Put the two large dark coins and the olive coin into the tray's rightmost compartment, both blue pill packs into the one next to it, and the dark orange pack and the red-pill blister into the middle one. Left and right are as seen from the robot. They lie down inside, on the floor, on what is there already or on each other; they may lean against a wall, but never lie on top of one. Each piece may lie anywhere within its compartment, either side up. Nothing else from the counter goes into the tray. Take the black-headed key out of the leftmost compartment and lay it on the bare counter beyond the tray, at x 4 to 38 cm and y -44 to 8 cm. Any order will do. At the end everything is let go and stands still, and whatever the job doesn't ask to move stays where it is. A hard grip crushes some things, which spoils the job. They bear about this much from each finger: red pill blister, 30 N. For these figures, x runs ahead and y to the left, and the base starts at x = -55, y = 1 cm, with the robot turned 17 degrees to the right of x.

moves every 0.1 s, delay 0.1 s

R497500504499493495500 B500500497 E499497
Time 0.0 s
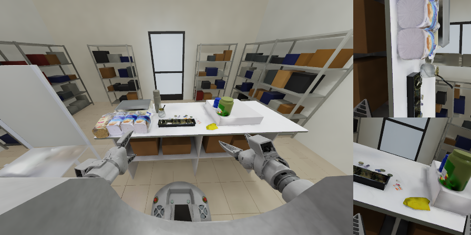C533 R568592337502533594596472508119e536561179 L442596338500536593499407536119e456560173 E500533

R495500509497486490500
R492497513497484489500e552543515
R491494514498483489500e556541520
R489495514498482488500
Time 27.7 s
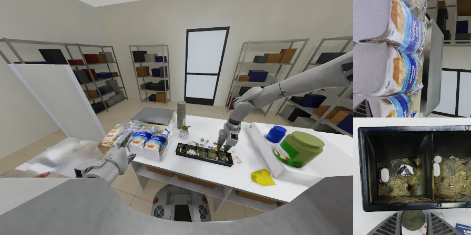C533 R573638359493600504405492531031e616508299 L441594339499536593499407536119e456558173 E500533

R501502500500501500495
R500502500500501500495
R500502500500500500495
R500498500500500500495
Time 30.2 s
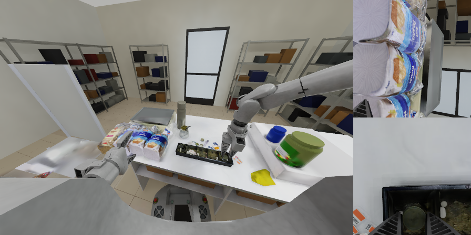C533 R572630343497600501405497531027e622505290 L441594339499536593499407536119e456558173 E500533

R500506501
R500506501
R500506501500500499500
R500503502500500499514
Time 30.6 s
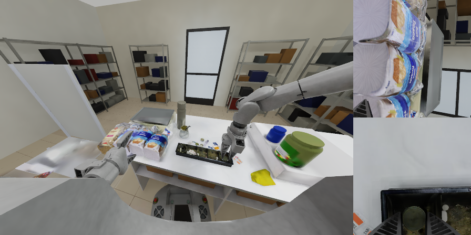C533 R572632343497600501405497531027e622506290 L441594339499536593499407536119e456558173 E500533

R500501502500501499509
R500501502
R500501502
hold
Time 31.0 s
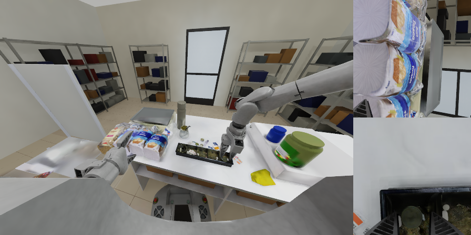C533 R572633343498600501405498531036e621506291 L441594339499536593499407536119e456558173 E500533

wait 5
R501492501
R501485502
R506482513
R511483523501501501500
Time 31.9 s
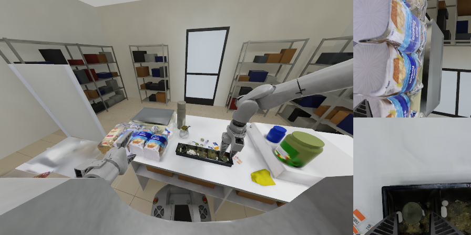C533 R573630344498600501405498532036e621505291 L441594339499536593499407536119e456558173 E500533

R516489530
R516495533
R515500528499501499500
R515503525
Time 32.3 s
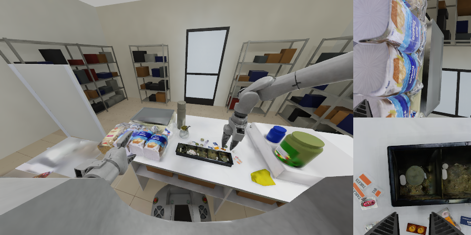C533 R579626357498600503406497534036e619504294 L441594339499536593499407536119e456558173 E500533

R514504524e491513514
R512505520e493514512
R511507510499500500500
R508508507499501500500
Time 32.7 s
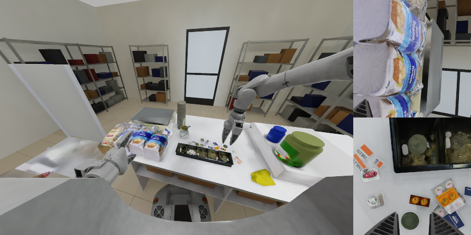C533 R583626366498600502406497535036e616508299 L441594339499536593499407536119e456558173 E500533

R506509507
R504509506
R503508504
R503506502
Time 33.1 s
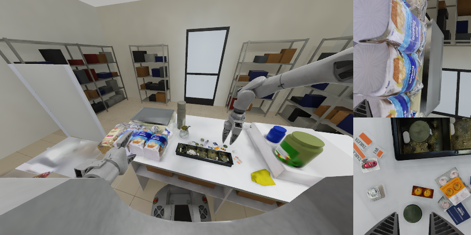C533 R585629370498600502407497537036e614510302 L441594339499536593499407536119e456558173 E500533

R502506500
R501506500
R501506499
R502506499
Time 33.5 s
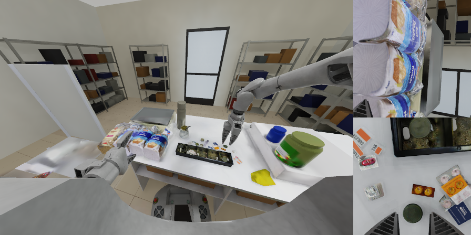C533 R585631370498600502407497536036e613512303 L441594339499536593499407536119e456558173 E500533

R502506500
R502504500
R501502500
hold
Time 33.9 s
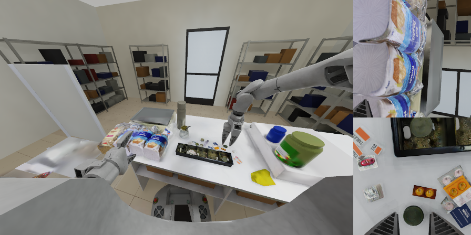C533 R586633370498600501407497536036e612513304 L441594339499536593499407536119e456558173 E500533

hold
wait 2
R501503501
R501505501
R501505500
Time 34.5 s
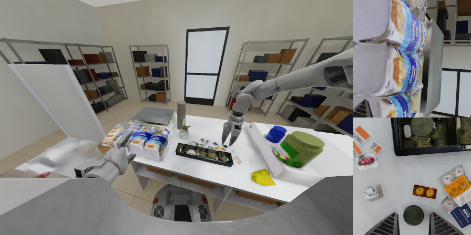C533 R586633370498600502407497536036e612513304 L441594339499536593499407536119e456558173 E500533

R501505500
R501505501
R501506501
R501504500
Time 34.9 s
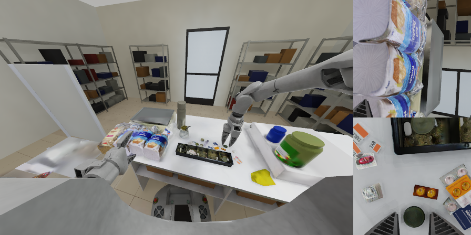C533 R586636371498600502407497536036e612514304 L441594339499536593499407536119e456558173 E500533

R501504499
R500504500
R500503500
R500502500
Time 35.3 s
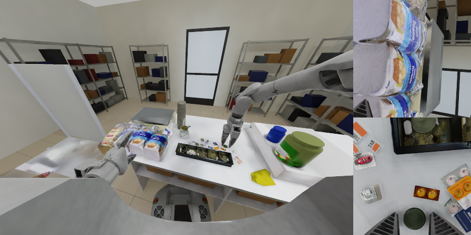C533 R586637371498600501407497536036e612515304 L441594339499536593499407536119e456558173 E500533

R501502500
R500502500
R500502500
hold
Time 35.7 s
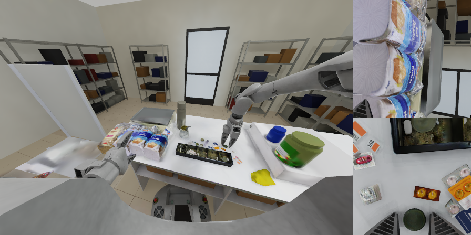C533 R586638371498600501407497536036e612515305 L441594339499536593499407536119e456558173 E500533

R501502500
R501502500
R500500500
hold
R500499500
R500498499
hold
R501500499
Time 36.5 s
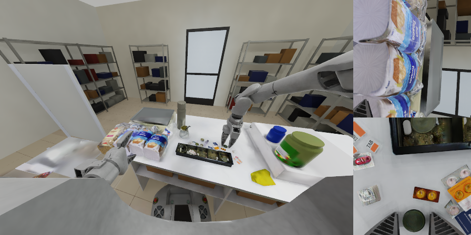C533 R586638370498600501407497536036e612515305 L441594339499536593499407536119e456558173 E500533

R501502500
R501502500500500500495
R501502499500500500495
R501502499500500500495
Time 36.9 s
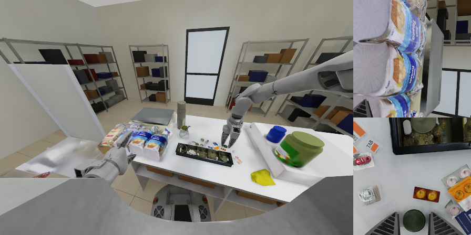C533 R586638370498600502407497536035e612515304 L441594339499536593499407536119e456558173 E500533

R500501499500500500495
R500501499500500500495
R499501499500500501495
R499501499500500501495
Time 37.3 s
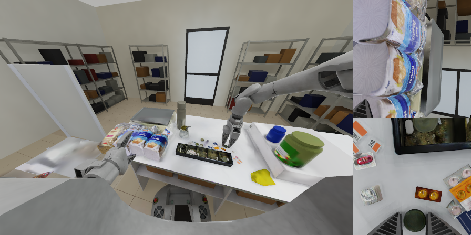C533 R586638370498600502407498536028e612515304 L441594339499536593499407536119e456558173 E500533

R499501499500500500495
R498497499500500500495
R498493499500500501495
R500482499500501501495
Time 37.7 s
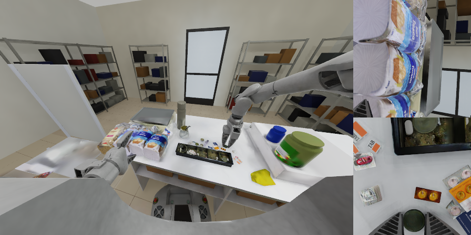C533 R586638371498600502406498535025e612515304 L441594339499536593499407536119e456558173 E500533

R501474498499501500508
R500482499
R499493499
R499499497
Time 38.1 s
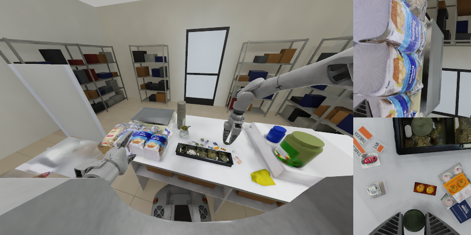C533 R586631371498600502407498536025e613512303 L441594339499536593499407536119e456558173 E500533

R500499497
R500499498
R500500497
hold
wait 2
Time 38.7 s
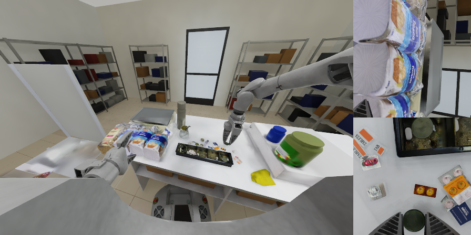C533 R586631370498600501407498536025e613511303 L441594339499536593499407536119e456558173 E500533

hold
R498494497
R497488494
R492487486501498500500
R488489479
R485493474501498500500
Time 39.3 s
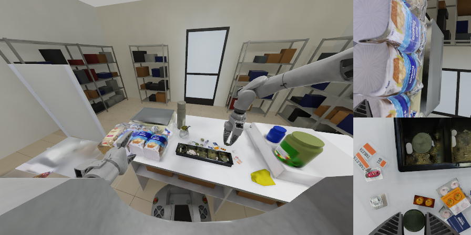C533 R584628366498600501406498535025e615509301 L441594339499536593499407536119e456558173 E500533

R484496473501498500500
R486498476
R487500478502498500500e512504484
R488502479e511507485
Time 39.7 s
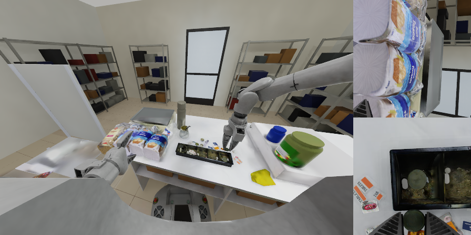C533 R578626354498600500405498532025e620506294 L441594339499536593499407536119e456558173 E500533

R488502481501499501500
R493501489
R496506494501499499500
R497509496
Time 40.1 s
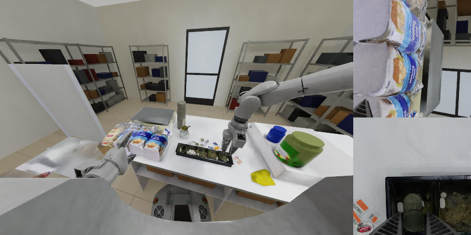C533 R573627346497600501405497530025e623508289 L441594339499536593499407536119e456558173 E500533

R498510495500499500500
R498509496
R499507497500499500500
R500507498
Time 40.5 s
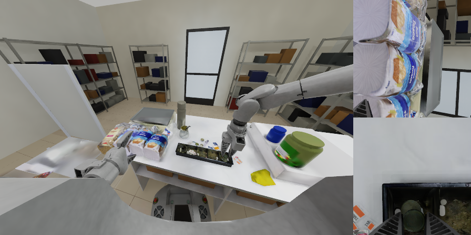C533 R572630344497600502404497529025e623509289 L441594339499536593499407536119e456558173 E500533

R500507500
R500507501
R501507501
R501507502
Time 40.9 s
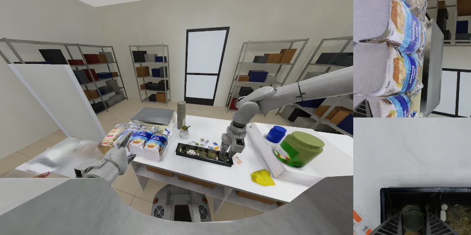C533 R572632343497600501404497528025e623510289 L441594339499536593499407536119e456558173 E500533

R502505503
R502503503501499499514
R501502503501499499506
R500502502
